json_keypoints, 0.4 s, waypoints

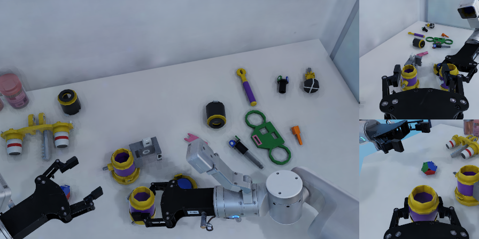R 454 11 76, 25 94 -23, 91 -31 -26, 46. L 489 105 160, 49 -87 -9, -87 -49 1, 68. Camera 205 -3 744, 53 -12 -84, -21 -98 0
{"right": {"points": [423.7, -102.0, 104.2, 424.0, 21.0, 84.8, 484.3, 0.4, 67.7]}, "left": {"points": [430.9, 209.6, 169.8, 451.0, 83.7, 160.2, 527.9, 127.1, 159.1]}}

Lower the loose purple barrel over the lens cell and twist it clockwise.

{"right": {"points": [425.6, -58.5, 105.9, 428.0, 58.7, 78.4, 448.5, 56.0, 76.2]}, "left": {"points": [430.8, 209.6, 169.8, 450.8, 83.6, 160.1, 527.9, 127.1, 158.9]}}
